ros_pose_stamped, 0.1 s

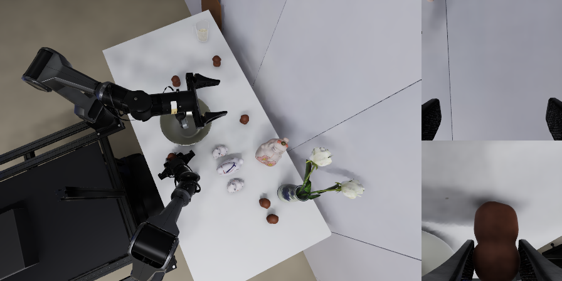R 195 32 48, -15 63 -77, -97 -22 1, 36. L 408 65 375, 95 -20 -23, 21 98 1, 88. Camera 279 -163 953, 10 21 -97, 91 -41 0
right_pose: {position: {x: 0.1947, y: 0.0317, z: 0.0485}, orientation: {x: -0.735, y: 0.586, z: 0.269, w: 0.211}}
right_gripper: {position: 0.0355}
left_pose: {position: {x: 0.4083, y: 0.0654, z: 0.3752}, orientation: {x: 0.086, y: 0.778, z: -0.063, w: 0.619}}
left_gripper: {position: 0.0875}

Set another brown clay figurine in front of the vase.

right_pose: {position: {x: 0.1950, y: 0.0316, z: 0.0786}, orientation: {x: -0.736, y: 0.584, z: 0.270, w: 0.211}}
right_gripper: {position: 0.0000}
left_pose: {position: {x: 0.4082, y: 0.0654, z: 0.3753}, orientation: {x: 0.086, y: 0.778, z: -0.063, w: 0.619}}
left_gripper: {position: 0.0883}
